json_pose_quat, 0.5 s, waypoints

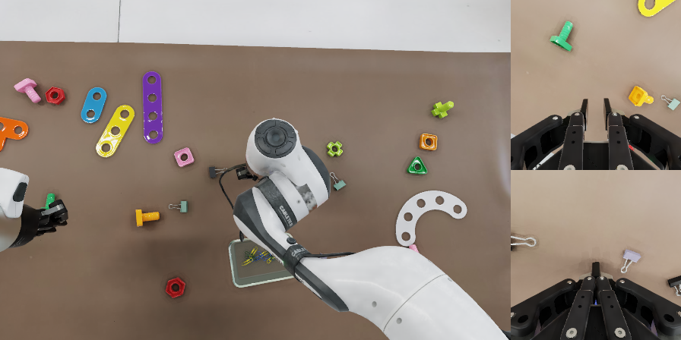R 575 -19 20, -3 4 -100, 27 -96 -4, 0. L 442 405 187, 0 0 -100, 52 -85 0, 23. Camera 451 16 883, 15 -3 -99, 1 -100 3
{"right": {"position": [0.575, -0.019, 0.020], "rotation": [0.020, -0.990, -0.139, 0.012], "gripper": 0.000}, "left": {"position": [0.442, 0.405, 0.187], "rotation": [0.001, -0.962, -0.272, 0.000], "gripper": 0.023}}

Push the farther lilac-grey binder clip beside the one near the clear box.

{"right": {"position": [0.587, -0.029, 0.016], "rotation": [0.001, -0.991, -0.135, 0.002]}, "left": {"position": [0.441, 0.405, 0.186], "rotation": [0.001, -0.962, -0.273, 0.002], "gripper": 0.022}}
